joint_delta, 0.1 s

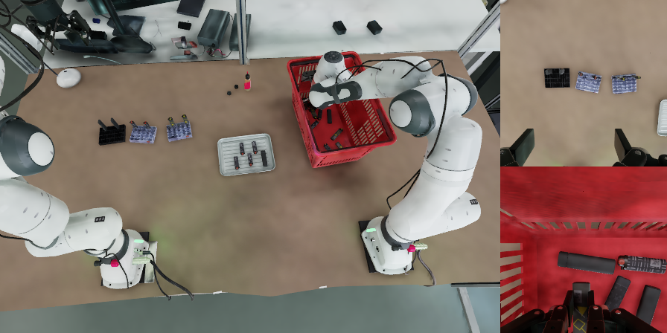R joints 10 34 9 -109 -9 146 16, 614 -312 55, 7 1 -100, 18 -98 0, 20. L joints 10 4 -10 -78 1 81 -4, 556 552 531, -1 -1 -100, 10 -99 1, 88. Camera -175 15 1166, 41 -1 -91, -5 -100 -1

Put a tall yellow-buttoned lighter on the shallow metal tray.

R483430520478523440485480
